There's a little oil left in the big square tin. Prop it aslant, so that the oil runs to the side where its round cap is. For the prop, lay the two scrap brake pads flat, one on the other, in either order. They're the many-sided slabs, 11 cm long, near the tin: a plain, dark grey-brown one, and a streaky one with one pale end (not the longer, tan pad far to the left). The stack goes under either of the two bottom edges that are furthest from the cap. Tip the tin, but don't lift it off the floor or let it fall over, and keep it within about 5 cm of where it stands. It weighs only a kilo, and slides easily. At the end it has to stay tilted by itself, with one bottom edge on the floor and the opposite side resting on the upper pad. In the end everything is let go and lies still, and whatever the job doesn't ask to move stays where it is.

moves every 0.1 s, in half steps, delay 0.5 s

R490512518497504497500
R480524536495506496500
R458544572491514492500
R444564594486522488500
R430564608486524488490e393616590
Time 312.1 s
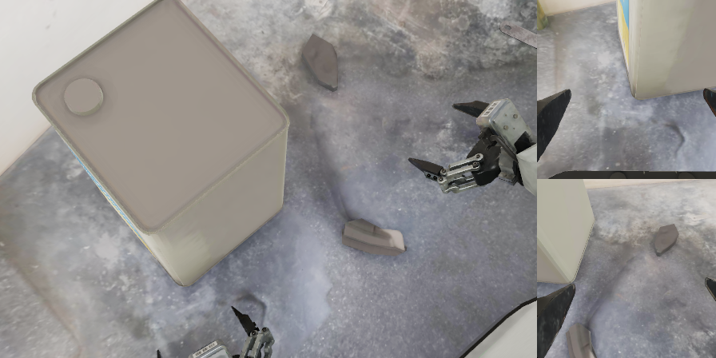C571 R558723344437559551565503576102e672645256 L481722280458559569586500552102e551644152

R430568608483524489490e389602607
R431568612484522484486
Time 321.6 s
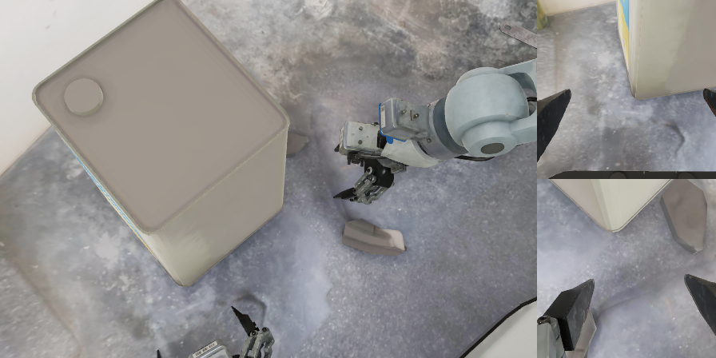C571 R533756335448585507512499599077e652650341 L481722280458559569586500552102e551644152

R517504486
R502500494
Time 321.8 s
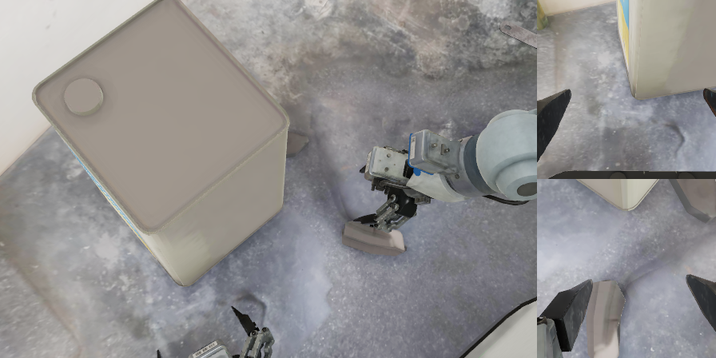C571 R542756326449585512523500597078e658650336 L481722280458559569586500552102e551644152

R496498502
R497498503
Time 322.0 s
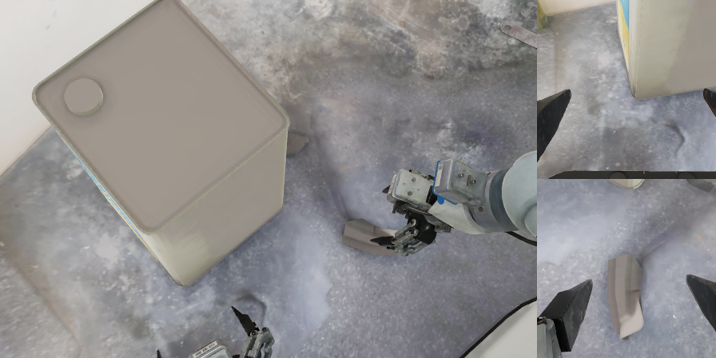C571 R548757319450585515531501595078e661650332 L481722280458559569586500552102e551644152

R497498503
hold
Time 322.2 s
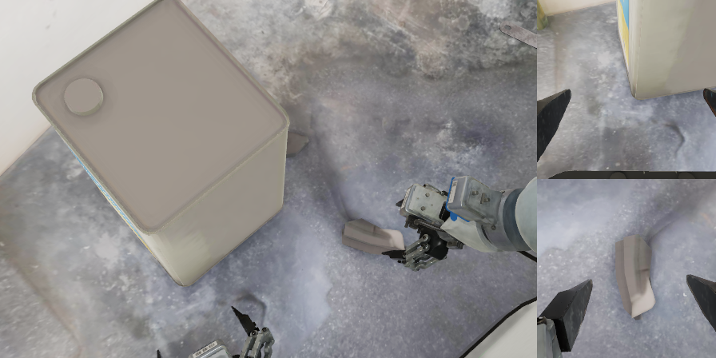C571 R550758317451586517533500594078e662650331 L481722280458559569586500552102e551644152

hold
R492512504
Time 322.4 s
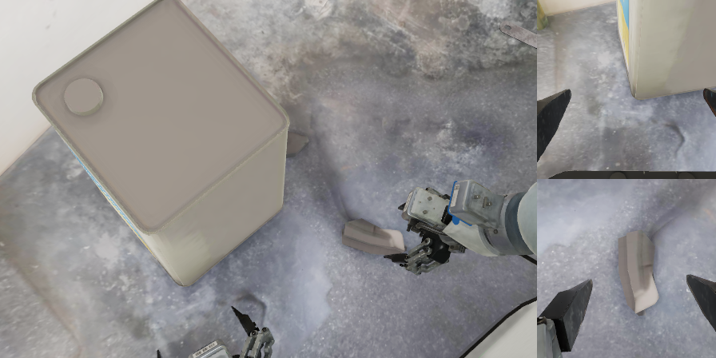C571 R550757317451586517533500594078e662650331 L481722280458559569586500552102e551644152

R485526506
R478548510
R476562513
R483564511500500500488
R489560509500500500488
R498544506500498497487
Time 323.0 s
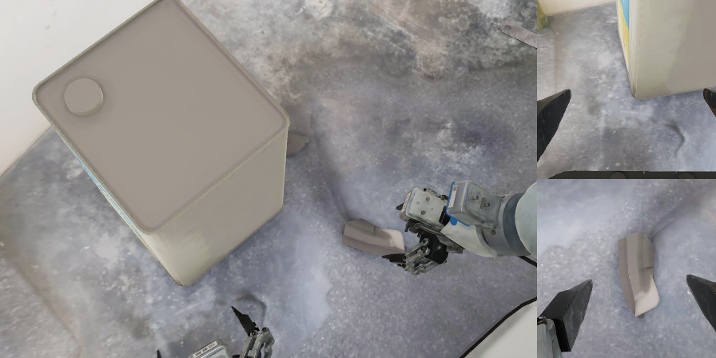C571 R549760317451585517534500594078e661652330 L481722280458559569586500552102e551644152

R502528504500498497493
R500512503500500500460
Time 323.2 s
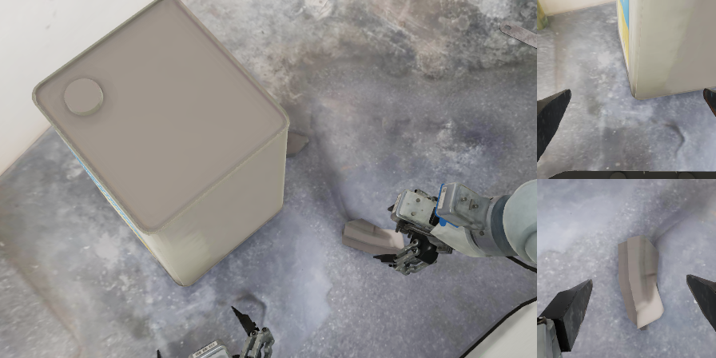C571 R546765318451585517534501594078e658655329 L481722280458559569586500552102e551644152

R500506500500500500460
R500502497500500500460
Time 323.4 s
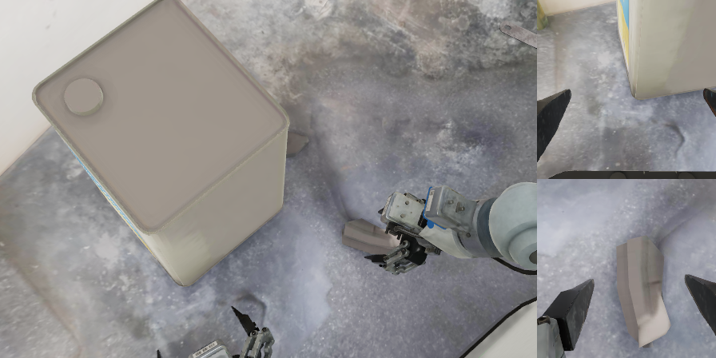C571 R544771319450585517534501594069e655658328 L481722280458559569586500552102e551644152

R501502498500500500460
R501502498500500500460
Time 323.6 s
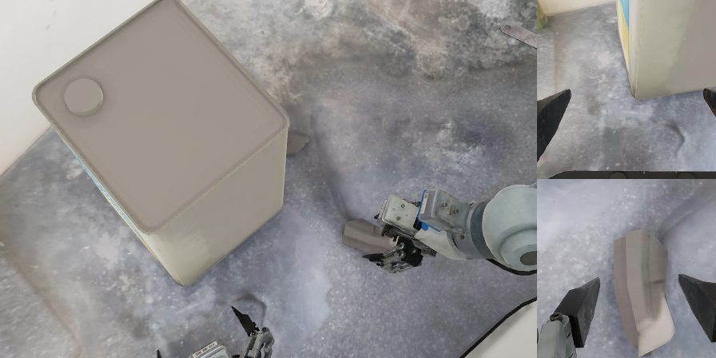C571 R544774319451586517533501594064e654659328 L481722280458559569586500552102e551644152

R501502498500500500460
hold
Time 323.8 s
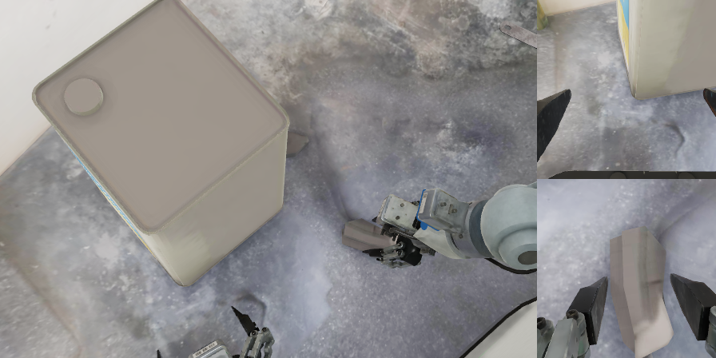C571 R544774320451585517533501594047e654659328 L481722280458559569586500552102e551644152

hold
hold
